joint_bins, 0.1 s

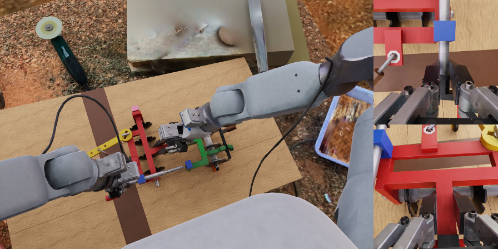R joints 10 50 -95 91 54 3 -16, 373 7 202, 4 71 -70, 100 -5 0, 18. L joints -32 -47 108 -114 -53 32 13, 303 107 233, -2 -26 -96, -100 5 1, 11. Camera 101 9 1213, 30 -11 -95, -35 -94 0

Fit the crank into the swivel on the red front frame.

128 128 128 128 128 128 128 0 124 123 133 128 123 125 125 0
